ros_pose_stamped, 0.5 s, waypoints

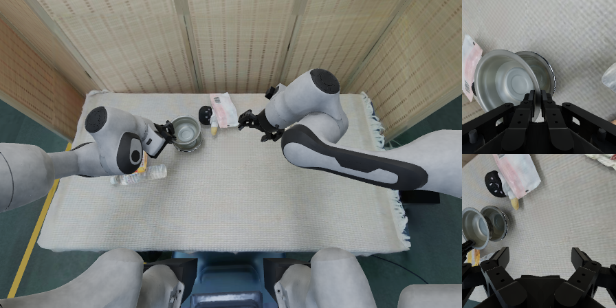R 492 -83 216, 12 39 -91, -28 -87 -41, 85. L 515 223 132, 31 -28 -91, -66 63 -42, 9. Camera 133 -14 863, 40 1 -92, 0 -100 -1
right_pose: {position: {x: 0.4915, y: -0.0828, z: 0.2158}, orientation: {x: -0.965, y: 0.152, z: -0.031, w: 0.209}}
right_gripper: {position: 0.0848}
left_pose: {position: {x: 0.5150, y: 0.2234, z: 0.1318}, orientation: {x: -0.386, y: 0.897, z: -0.195, w: 0.087}}
left_gripper: {position: 0.0087}

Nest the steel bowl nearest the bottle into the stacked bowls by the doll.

right_pose: {position: {x: 0.4913, y: -0.0827, z: 0.2159}, orientation: {x: -0.965, y: 0.153, z: -0.031, w: 0.209}}
left_pose: {position: {x: 0.5188, y: 0.2194, z: 0.1285}, orientation: {x: -0.388, y: 0.896, z: -0.198, w: 0.086}}
left_gripper: {position: 0.0000}
